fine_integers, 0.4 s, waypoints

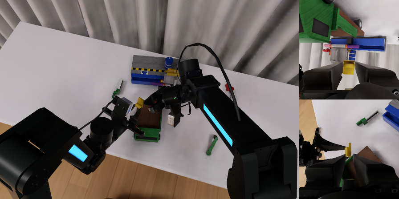R 403 64 134, -6 75 -66, 75 -40 -52, 14. L 380 98 101, 84 -40 -37, 39 91 -10, 23. Camera 149 6 763, 38 7 -92, 20 -98 0
40333,6394,13392,-20953,-9908,-3759,1381,38000,9762,10147,3309,19363,-3660,2269

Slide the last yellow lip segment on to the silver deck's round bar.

40529,7590,12836,-21004,-9906,-4029,1400,38002,9763,10125,3317,19364,-3653,0
